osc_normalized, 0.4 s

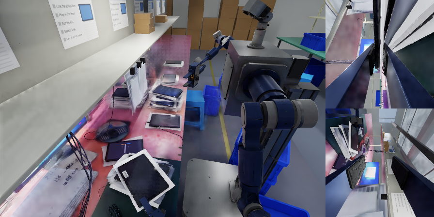R 294 -184 402, 35 94 0, 0 0 100, 51. L 389 449 108, 74 -67 -1, -2 0 -100, 11. Camera 228 774 830, 18 -81 -56, -98 -22 -1

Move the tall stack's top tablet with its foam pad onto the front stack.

[0.000, 0.000, 0.000, 0.000, 0.000, 0.000, -0.19, 0.001, 0.002, 0.001, -0.004, -0.005, 0.004, 0.28]
